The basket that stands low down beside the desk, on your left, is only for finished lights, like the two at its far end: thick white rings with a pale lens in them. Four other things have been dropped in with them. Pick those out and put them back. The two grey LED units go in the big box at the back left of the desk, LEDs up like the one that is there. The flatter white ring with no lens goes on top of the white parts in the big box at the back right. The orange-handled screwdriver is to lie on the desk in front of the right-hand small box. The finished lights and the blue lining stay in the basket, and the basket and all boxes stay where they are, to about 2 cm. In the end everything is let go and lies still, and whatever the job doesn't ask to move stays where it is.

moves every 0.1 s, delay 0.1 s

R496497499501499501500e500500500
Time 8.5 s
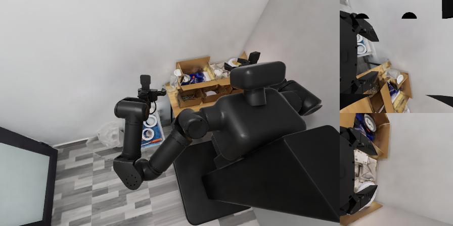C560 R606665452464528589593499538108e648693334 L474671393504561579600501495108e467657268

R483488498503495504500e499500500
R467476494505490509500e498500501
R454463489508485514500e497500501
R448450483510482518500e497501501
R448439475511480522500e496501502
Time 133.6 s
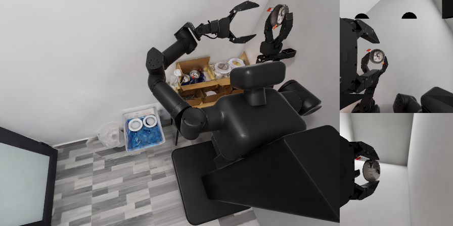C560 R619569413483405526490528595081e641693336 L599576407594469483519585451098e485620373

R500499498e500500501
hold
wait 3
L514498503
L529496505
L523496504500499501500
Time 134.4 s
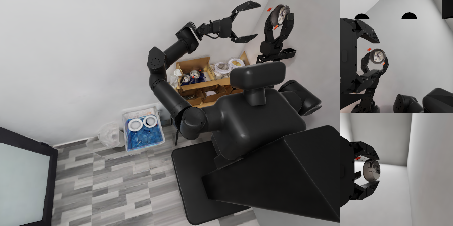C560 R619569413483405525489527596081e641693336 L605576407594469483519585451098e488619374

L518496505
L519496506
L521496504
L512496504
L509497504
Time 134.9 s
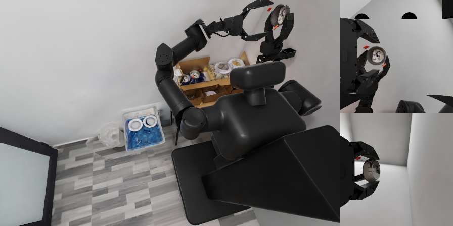C560 R619569413483405525489527596081e641693336 L614575409594470484519585451098e496618377

L509497504
L510497503
L507497503
L506497503
L505497503
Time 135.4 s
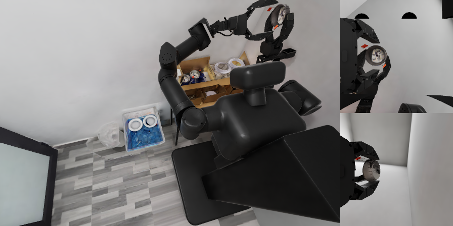C560 R619569413483405525489527596081e641693336 L619575410594470484519585451098e499617379

L505497502
L505496503
L504497502
L502497502500499500462
L500498502500499500462
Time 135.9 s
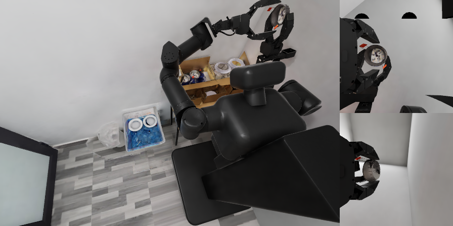C560 R619569413483405525489527596081e641693336 L621574410594470484519585451093e501617379

L499498500500500500468
L500499500500500500481
L500500500500500500481
L500500500500500500481
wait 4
R499500501500500500527
R499500501500500500527
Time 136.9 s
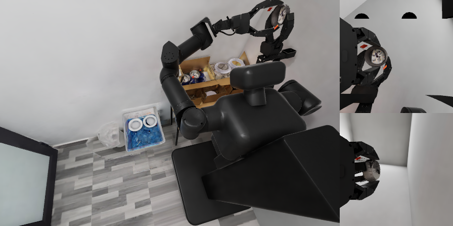C560 R618569413483405525489527596083e641693336 L621574411594469485519585451081e501617379

R500500501500501500523
R501500501500501501511
hold
R502500500
R502500500
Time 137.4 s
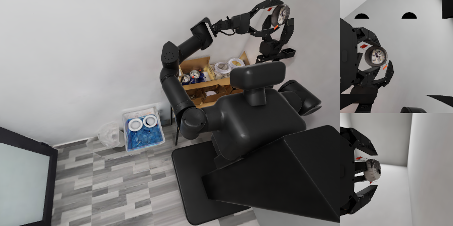C560 R618569413483405525489527596107e641694336 L621574411594469485519585451081e501617379

R502500500
R502500500
R502500500
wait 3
L485501497
L470503495
L473503499
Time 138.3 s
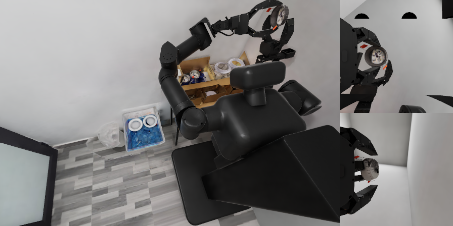C560 R618569413483405525489527596107e640694336 L615574409594470484519585451081e497617378

L475506498499499501490
L469507496
L463507498498499502490
L477506498
L479510502493497505490
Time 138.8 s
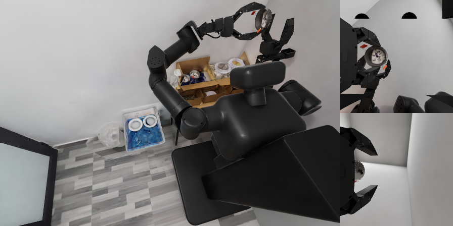C560 R618569413483405525489527596107e640694336 L601577408595471486518584449081e484618372

L473517505488495509490
L480511503493496506490
L488510502493496507490
L486515507488494510490
L480515509487493511490
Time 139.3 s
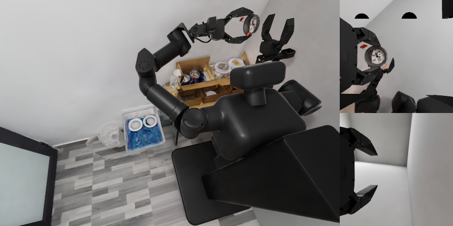C560 R618569413483405525489527596107e640694336 L592584412599484499511575435081e472615363

L483517507487494511490
L483516507487494511490
L482516507486494511490
L482516508487493511490
L482516508487493511490
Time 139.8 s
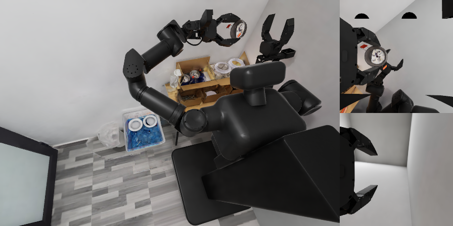C560 R618569413483405525489527596107e640694336 L583593416599506512506557418081e463609353

L482515508487494511490
L482515508487494511490
L481515509487493511490
L481514509487493511490
L481514510487493511490
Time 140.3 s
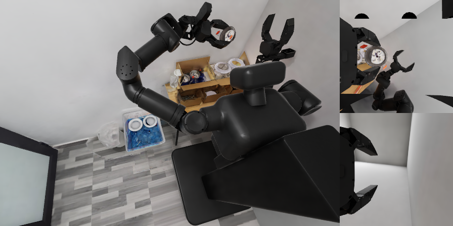C560 R618569413483405525489527596107e640694336 L575603420594530517506536407081e461602347

L481514511487493511490
L482517511487493511490
L483519512487493512490
L484523513488493513490
L485526514489494513490
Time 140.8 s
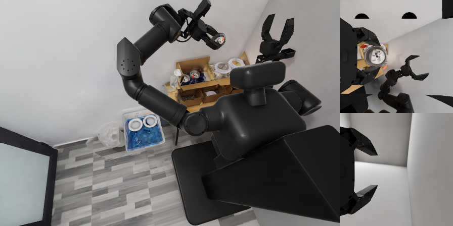C560 R618569413483405525489527596107e640694336 L566614425582554517512514402081e464594348

L487529515490494512490
L489531516492495512490
L492524512494496510490
L494525512495497509490
L494529514496497510490
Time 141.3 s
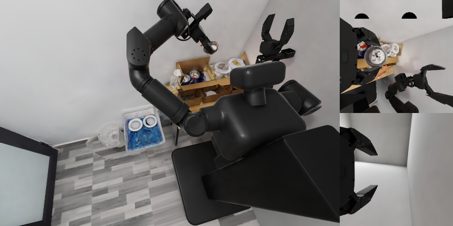C560 R618569413483405525489527596107e640694336 L562628431568572514517502402081e472590354

L494534515495497511490
L496521510497498506490
L498522509498499506490
L498529513499498508490
L499536513498499509490
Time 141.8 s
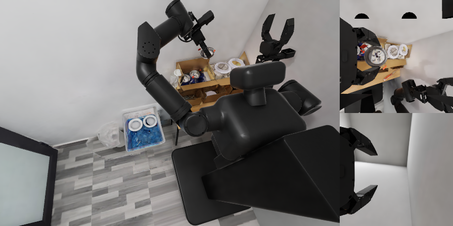C560 R618569413483405525489527596107e640694336 L561643436556582512520500402081e479589360

L497524510498499506490
L498524509498499506490
L498529513499499508490
L500536513498499510490
L498524510498498506490
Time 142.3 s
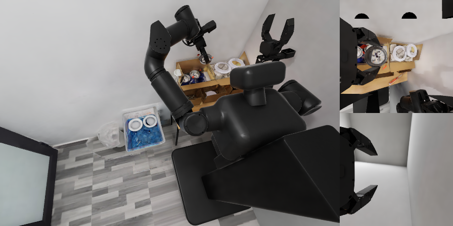C560 R618569413483405525489527596107e640694336 L561657441544589509520500402081e487591366

L500523509499498505490
L500529511499499506490
L503537509498500507490
L500524508499499504490
L503523506
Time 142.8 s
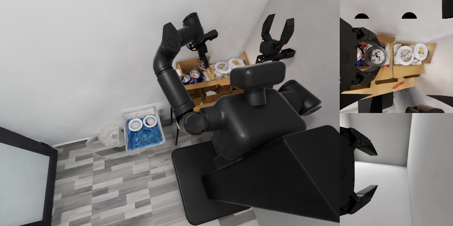C560 R618569413483405525489527596107e640694336 L563671444536593507521499402081e496595372

L505527507501499502490
L508531504
L506525505
L503519505
L503515503
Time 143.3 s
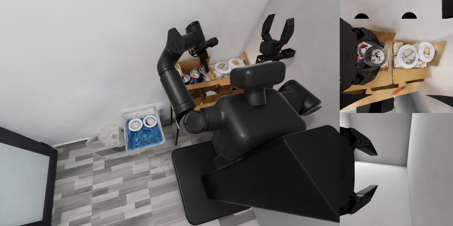C560 R618569413483405525489527596107e640694336 L566683447534594508522500402081e499601376

L503513503e502514504
L502511503e502514504
L503507501
L500505502
L500505503
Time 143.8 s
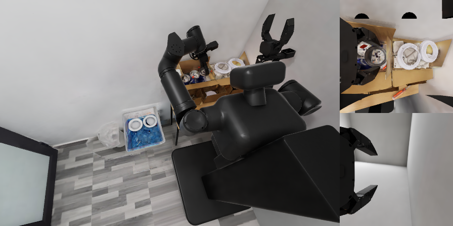C560 R618569413483405525489527596107e640694336 L568688447534594507522500402081e500605377

L501506503
L501506503
L501505503
L499502503
L499501502e500506501
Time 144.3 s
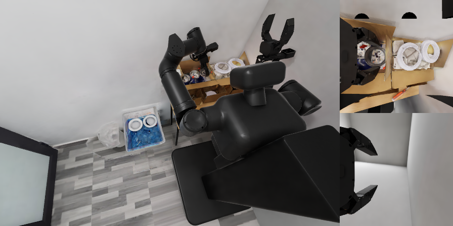C560 R618569413483405525490527596107e640694336 L569690447534594507522500402081e501607378

L498500502e500506501
hold
hold
L498500501
L498500501
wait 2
L501502501
L503504501
L504504502
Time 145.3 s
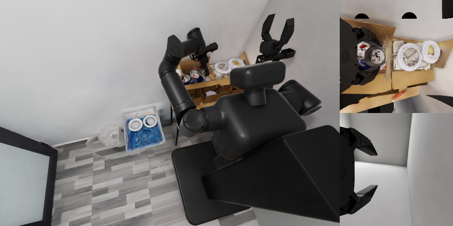C560 R618569413483405525490527596107e640694336 L569691448534594508522500402081e501608378

L505504502
L505504502500500501490
L506504502
L505504501
L503504501e501509502
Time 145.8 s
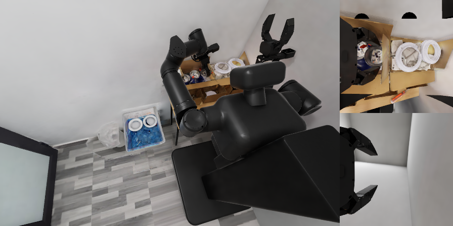C560 R618569413483405525490527596107e640694336 L571692448533594508522500402081e503610379

L502505501e500510501
L504505499
L500506501
L499506502
L500506501
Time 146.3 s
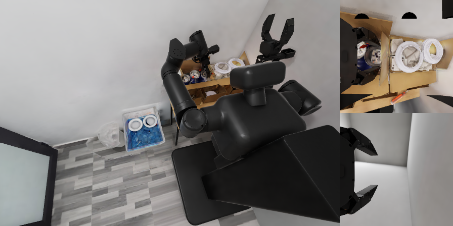C560 R618569413483405525490527596107e640694336 L572695448533594507522500402081e503613379

L500506501
L500506501
L500507501
L501507501e500510501
L501505501e500510501
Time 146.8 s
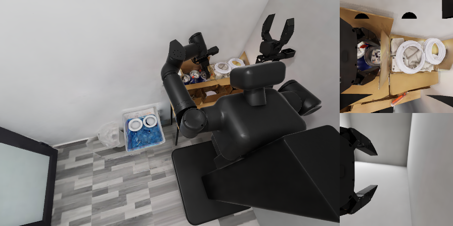C560 R618569413483405525490527596107e640694336 L571698449532594508522501402081e503615380

L503504499
L500505500
L499504501
L499503502
L500504501
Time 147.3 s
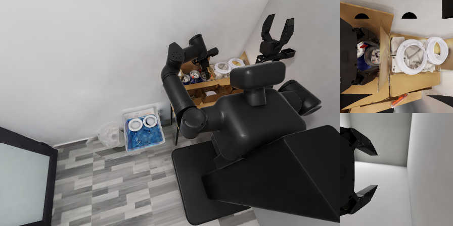C560 R618569413483405525490527596107e640694336 L572700448533594507522500402081e503618380

L500500500
hold
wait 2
L500500500500500500514
L500500500500500500511
L500500500500500500508
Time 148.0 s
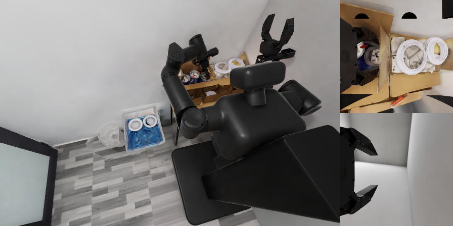C560 R618569413483405525490527596107e640694336 L572700448533594508522500402087e503617380

hold
hold
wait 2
L495487499
L491474498
L487460498
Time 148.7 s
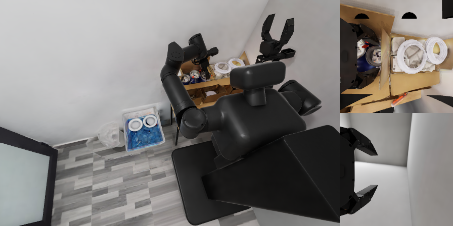C560 R618569413483405525490527596107e640694336 L570695448533594507522500402090e501614379

L486453496
L484450494
L485451491
L485452488
L486453487
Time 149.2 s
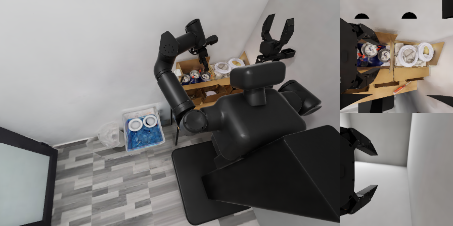C560 R618569413483405525490527596107e640694336 L562672443533594507522500402090e494602374

L488459489
L490465490
L494481494
L499493499
hold
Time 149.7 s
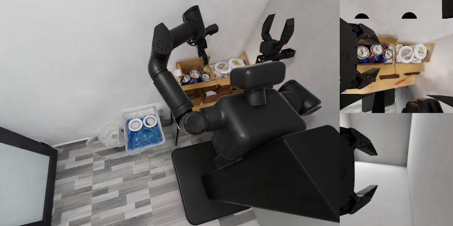C560 R618569413483405525490527596107e640694336 L558658440533594508522500402090e489594369

hold
hold
hold
hold
hold
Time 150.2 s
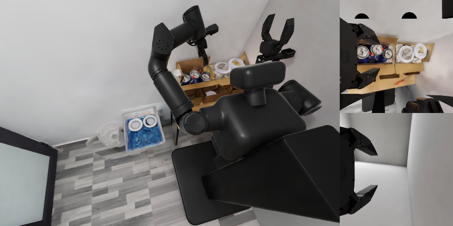C560 R618569413483405525490527596107e640694336 L558658440533594508522500402090e489594369

hold
hold
hold
hold
hold
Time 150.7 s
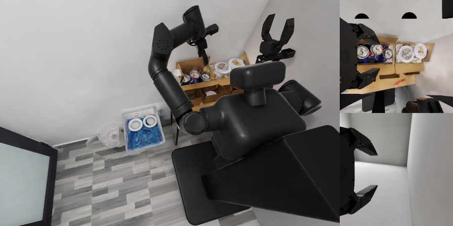C560 R618569413483405525490527596107e640694336 L558659440533594508522500402090e489594369

hold
hold
hold
hold
hold
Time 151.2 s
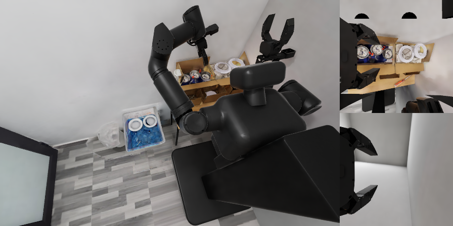C560 R618569413483405525490527596107e640694336 L558659440533594508522500402090e489594369

done
